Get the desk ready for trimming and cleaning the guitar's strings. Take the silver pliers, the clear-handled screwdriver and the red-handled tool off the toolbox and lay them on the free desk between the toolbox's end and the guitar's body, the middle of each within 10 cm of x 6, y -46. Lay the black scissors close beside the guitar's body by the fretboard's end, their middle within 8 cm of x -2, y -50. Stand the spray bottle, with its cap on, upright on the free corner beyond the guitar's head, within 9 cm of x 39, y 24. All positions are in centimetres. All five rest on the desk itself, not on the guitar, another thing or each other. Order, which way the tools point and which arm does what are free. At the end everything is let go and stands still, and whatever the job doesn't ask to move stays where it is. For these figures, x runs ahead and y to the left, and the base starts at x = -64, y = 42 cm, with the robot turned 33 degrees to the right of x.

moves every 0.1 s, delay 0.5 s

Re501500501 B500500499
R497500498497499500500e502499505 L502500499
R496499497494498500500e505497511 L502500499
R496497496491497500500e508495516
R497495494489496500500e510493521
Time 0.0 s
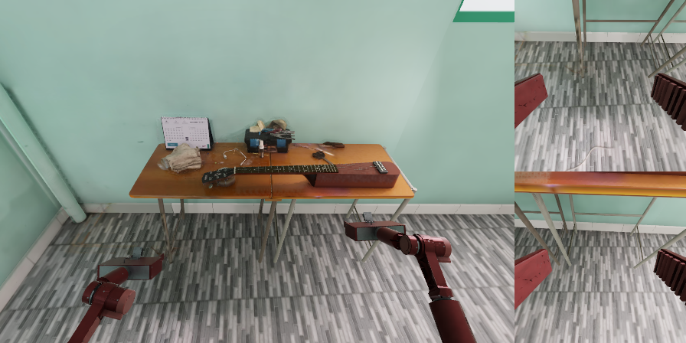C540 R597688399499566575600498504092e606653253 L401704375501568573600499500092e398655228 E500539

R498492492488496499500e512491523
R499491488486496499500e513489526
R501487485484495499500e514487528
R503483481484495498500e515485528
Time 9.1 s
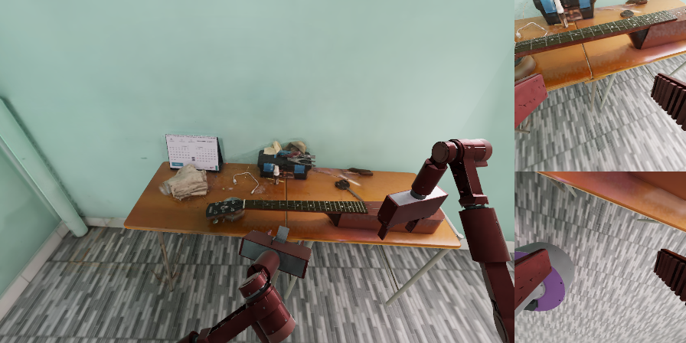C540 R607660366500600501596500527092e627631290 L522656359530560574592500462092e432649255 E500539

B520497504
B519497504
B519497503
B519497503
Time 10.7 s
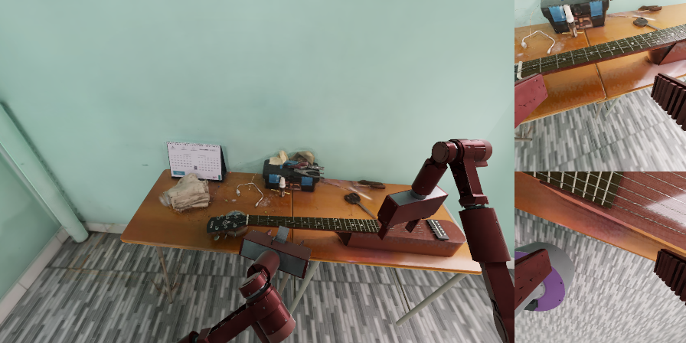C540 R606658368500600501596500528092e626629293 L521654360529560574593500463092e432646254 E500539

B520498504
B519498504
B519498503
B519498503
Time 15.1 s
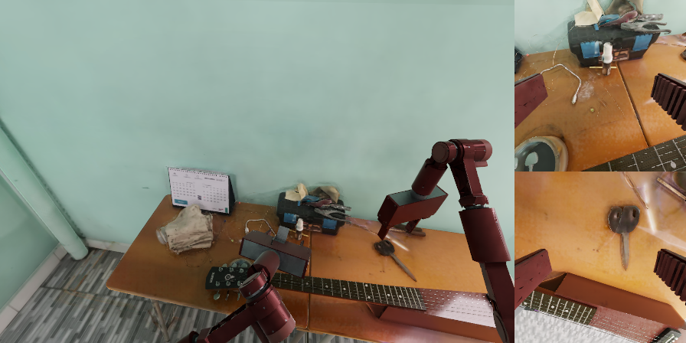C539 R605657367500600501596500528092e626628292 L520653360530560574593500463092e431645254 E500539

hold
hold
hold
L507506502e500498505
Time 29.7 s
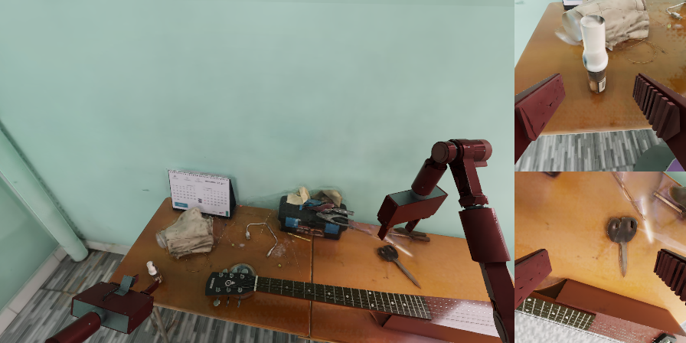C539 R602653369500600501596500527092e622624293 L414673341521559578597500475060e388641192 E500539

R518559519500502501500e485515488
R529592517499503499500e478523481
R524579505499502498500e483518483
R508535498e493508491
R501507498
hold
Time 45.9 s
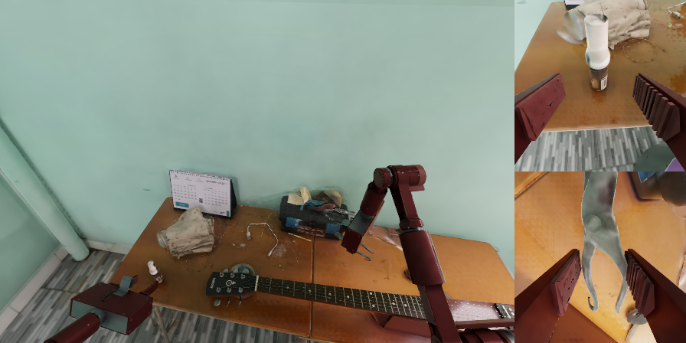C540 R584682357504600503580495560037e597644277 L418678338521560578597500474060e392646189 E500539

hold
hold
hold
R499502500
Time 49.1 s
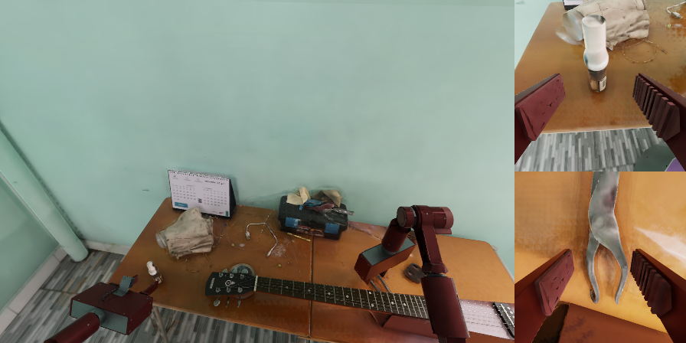C539 R589686350506600502592494539050e595645266 L414673341521560578597500475060e388641192 E500539

hold
R499499504500498500500e501499503
R498495515502492501500e504496509
R496489529505484503500e508493516
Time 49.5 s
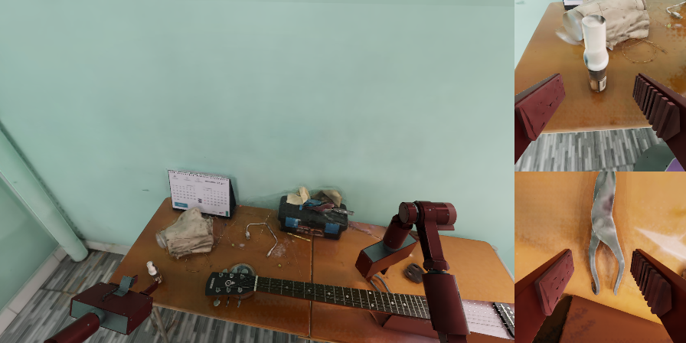C539 R589683350506600502592494539050e595645268 L414673341521560578597500475060e388641192 E500539

R495483541507478504500e512490523
R495478549509474503500e514486528
R494473553511472503500e516484530
R495469553511472503500e516482530
R496467551512474502500e516480529
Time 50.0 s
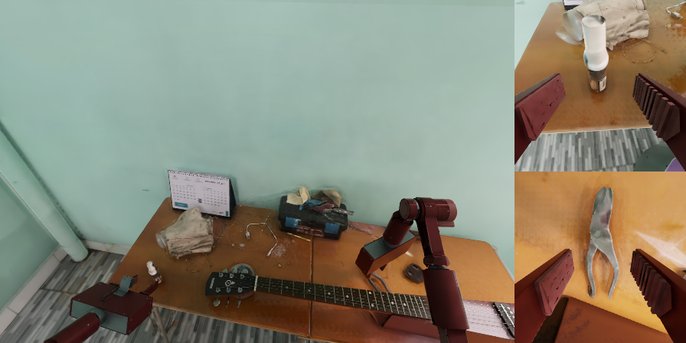C539 R588680357502600505586495550050e597643272 L414673341521560578597500475060e388641192 E500539

R496466546512476501500e515481526
R497469538510480500500e512483522
R499476529508486500500e509486516
R500486517505492500500e506492509
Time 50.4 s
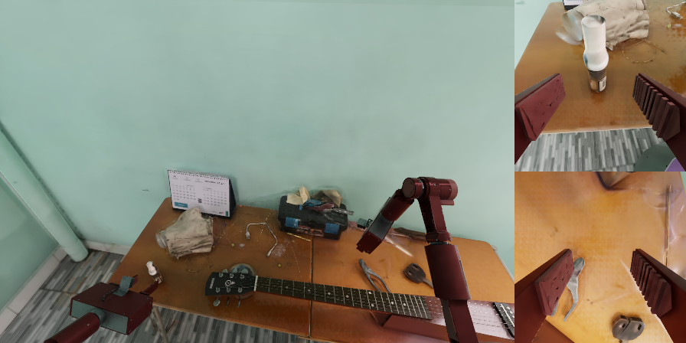C539 R584669378491598519558489581050e602637283 L414673341521560578597500475060e388641192 E500539

R501494506502497500500e502497504
R500498501
hold
hold
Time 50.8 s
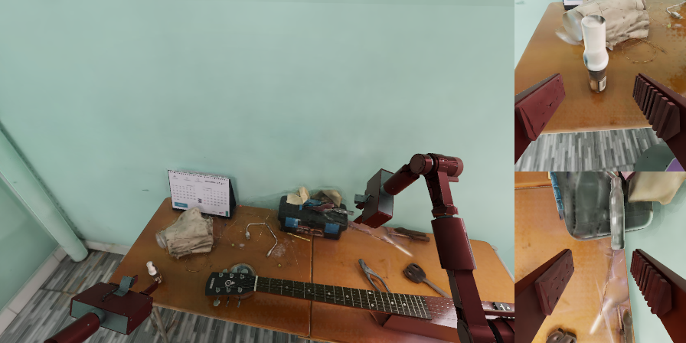C539 R582657395483594530531476592050e607630292 L414673341521560578597500475060e388641192 E500539

hold
R499504502499500501486
R497508503498500501486
R497507503498500501495
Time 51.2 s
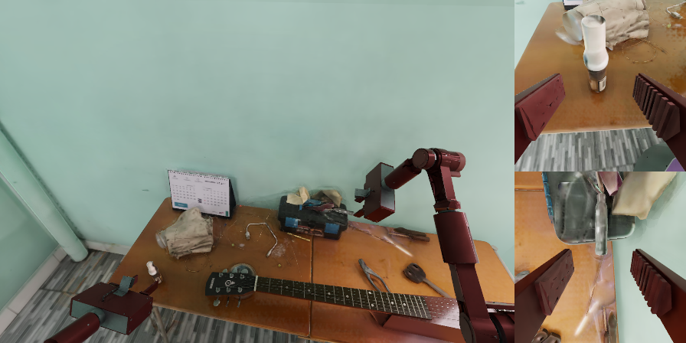C539 R582656397482593531529474592050e608628294 L414673341521560578597500475060e388641192 E500539

R497507503498500501500
R497506503
R498506502498500500500
R498505502
R498504502
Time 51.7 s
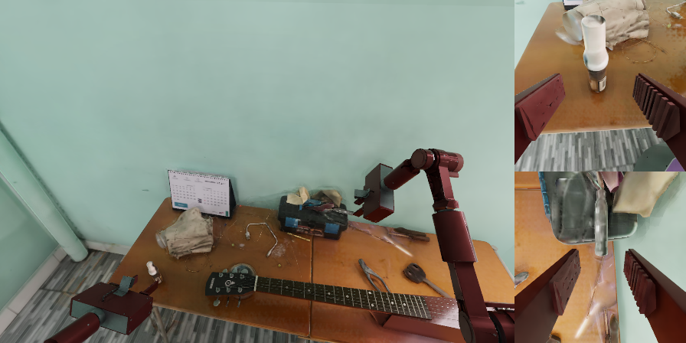C539 R582658398481594529529477593037e607628295 L414673341521560578597500475060e388641192 E500539

R498505502
R498504501
R498504501
R499504501
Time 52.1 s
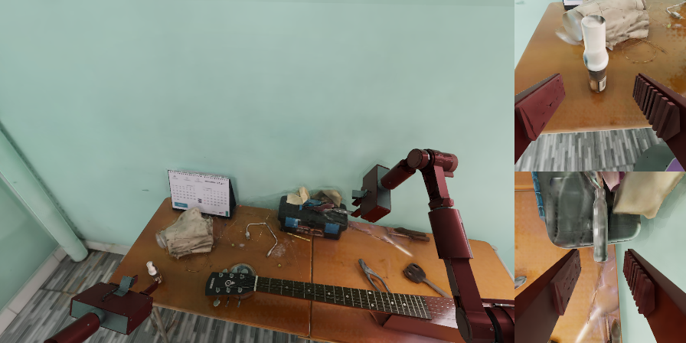C539 R581660399481594527530479593037e606627296 L414673341521560578597500475060e388641192 E500539

R499503501
R499504501
R498504501
R498504501
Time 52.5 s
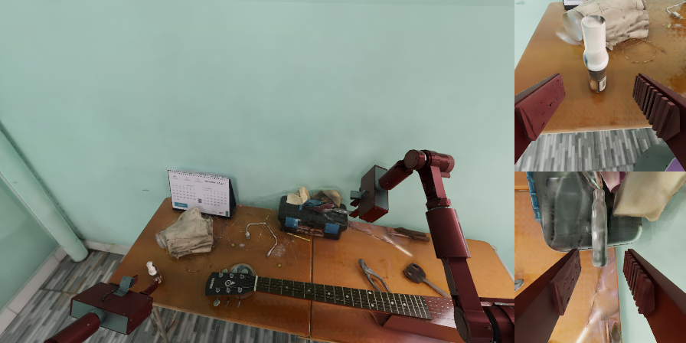C539 R581662399481594527530479593037e606627296 L414673341521560578597500475060e388641192 E500539

R499504501
R499504501e493501500
R498504501e493501500
R497503500
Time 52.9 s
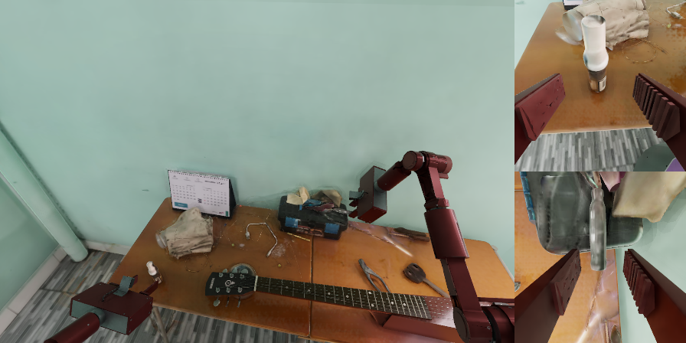C539 R580663400481594527530479593037e605627296 L414673341521560578597500475060e388641192 E500539

hold
hold
hold
hold
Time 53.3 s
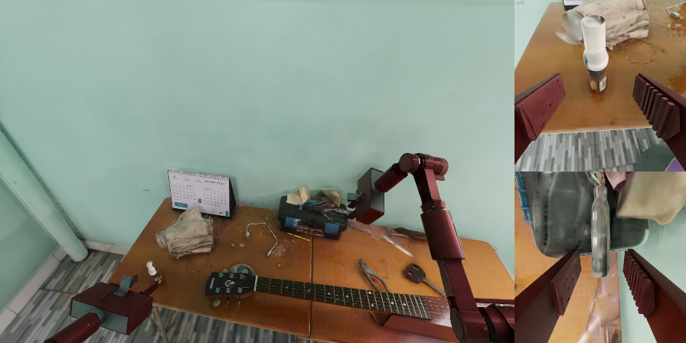C539 R579665400481594527529479593037e604628296 L414673341521560578597500475060e388641192 E500539

R500500500500500500494
R500500500500500500494
R500500500499500500489
R500500500500500500489
R500501500500500500489
R500500500500500500489
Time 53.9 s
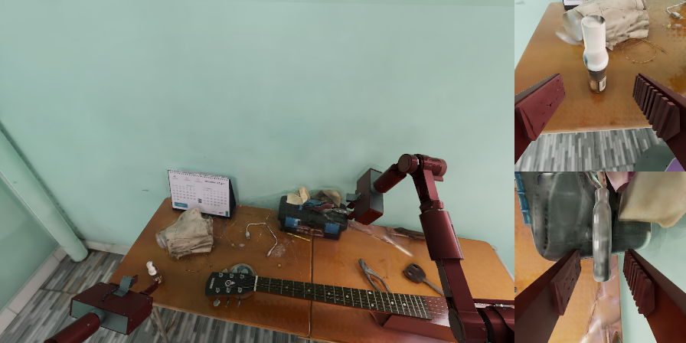C539 R579665400481594527529479593034e603628296 L414673341521560578597500475060e388641192 E500539

R500500500500500500490
R500500500500500500492
R500500500500500500492
R500501500500500500495
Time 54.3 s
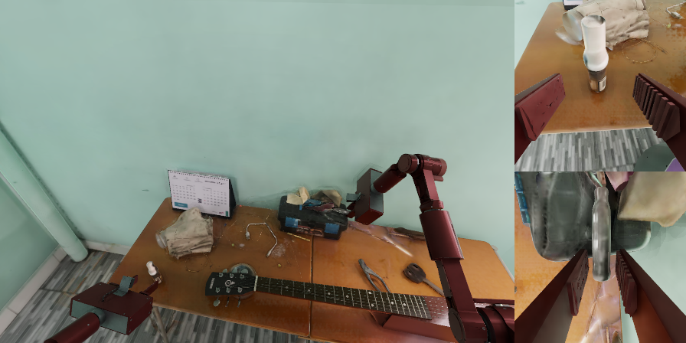C539 R579666400481594527529479593018e603628296 L414673341521560578597500475060e388641192 E500539

R500500500500500500495
R500494500500500500504
R500489500
R501488499
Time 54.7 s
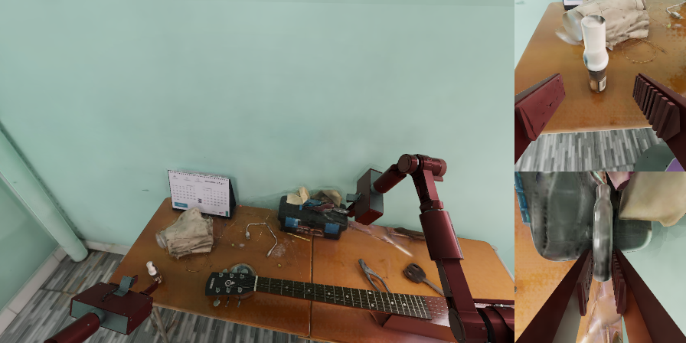C539 R579666400481594527529479593015e603628296 L414673341521560578597500475060e388641192 E500539

R501488498
R502488497
R502488496
R502489495
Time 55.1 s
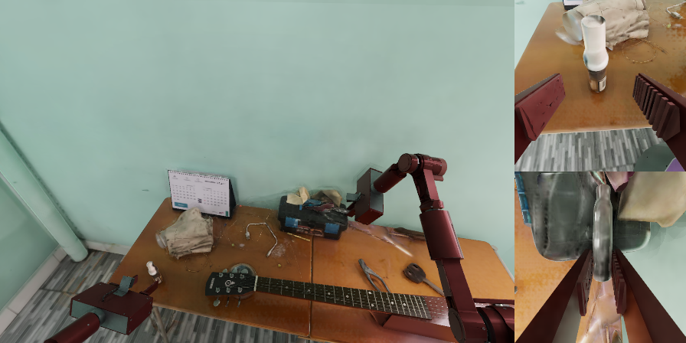C539 R579664400481594527529479593015e603628296 L414673341521560578597500475060e388641192 E500539

R502489495
R502494497
hold
hold
